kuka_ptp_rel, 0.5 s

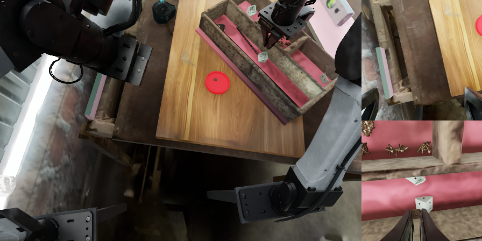R joints -6 127 106 -73 4 54, 410 -329 121, -7 -7 -99, -87 -49 10, 10. L joints -36 88 77 -53 -5 -8, 307 64 240, 40 -19 -89, -45 -89 -2, 91. Camera 54 2 598, 31 -10 -95, -13 -99 6

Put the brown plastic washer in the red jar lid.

R: PTP_REL {A1 10.80, A2 -9.00, A3 -13.83, A4 4.96, A5 3.16, A6 13.84}
R: GRIP(3.9)
